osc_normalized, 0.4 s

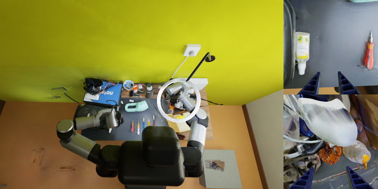R 450 -239 105, -10 -21 -97, -98 18 6, 50. L 260 246 151, 14 0 -99, 0 -100 0, 29. Camera 61 57 1308, 36 -1 -93, 2 -100 1

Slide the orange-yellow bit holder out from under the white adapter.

[-0.017, -0.029, -0.152, 0.000, 0.000, 0.000, 0.01, 0.000, 0.000, 0.000, 0.000, 0.000, 0.000, 0.43]
